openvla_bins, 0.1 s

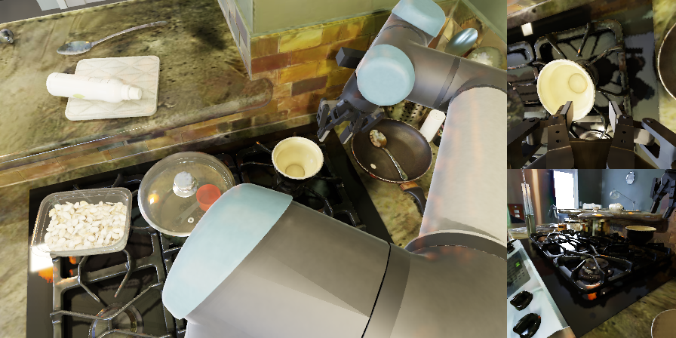R 170 -72 808, -29 57 77, 95 7 30, 43. Camera 827, 0 -55 -83

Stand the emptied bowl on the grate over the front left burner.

128 129 129 128 128 128 128
